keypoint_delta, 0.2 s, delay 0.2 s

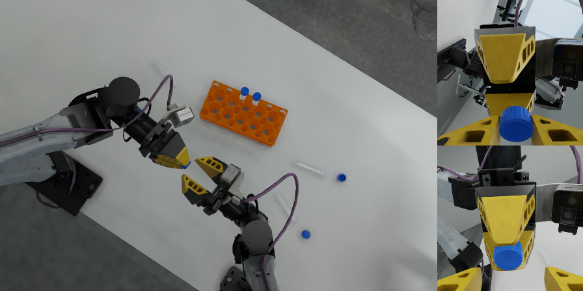R -53 744 14, -75 -12 65, 56 40 72, 43. L -76 731 32, 76 14 -64, 35 -91 22, 20. Camera 971, 0 100 9, 100 0 0

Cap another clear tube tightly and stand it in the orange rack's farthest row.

R493493509498492494502493502 L500500500496512497505489503
